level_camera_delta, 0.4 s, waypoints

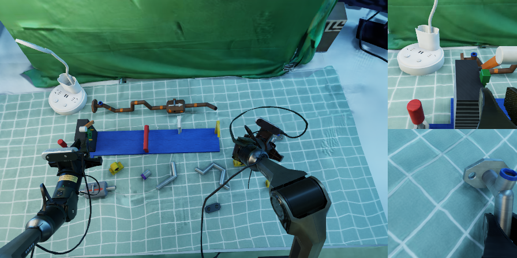R 281 876 356, 58 73 36, 71 -24 -66, 15. L -329 762 315, -4 31 95, 100 0 4, 19. Camera 902, 1 90 43, 100 -2 0

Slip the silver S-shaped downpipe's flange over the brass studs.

R501477500501501500487 L500500500500500500499
